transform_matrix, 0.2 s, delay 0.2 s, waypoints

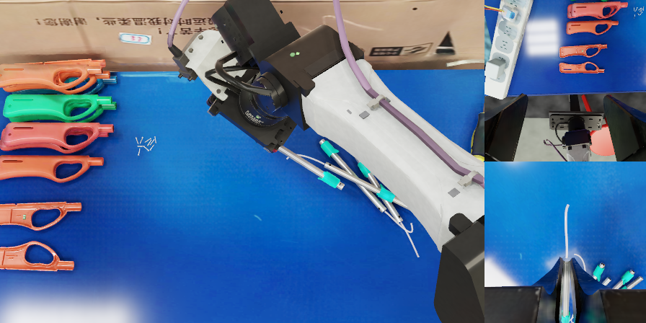R 374 -19 85, 21 29 -93, 86 -50 4, 8. L 273 355 317, 46 0 -89, 1 -100 0, 87. Camera 52 -9 817, 36 2 -93, 5 -100 0
right matrix: 0.458 0.864 0.210 0.374 0.814 -0.503 0.290 -0.019 0.356 0.038 -0.934 0.085; gripper: 0.008
left matrix: 0.887 0.007 0.462 0.273 0.005 -1.000 0.005 0.355 0.462 -0.002 -0.887 0.317; gripper: 0.087

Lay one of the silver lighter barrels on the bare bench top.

right matrix: 0.883 0.387 0.268 0.320 0.354 -0.921 0.163 0.079 0.310 -0.049 -0.950 0.085; gripper: 0.000
left matrix: 0.887 0.007 0.462 0.273 0.005 -1.000 0.004 0.355 0.462 -0.002 -0.887 0.317
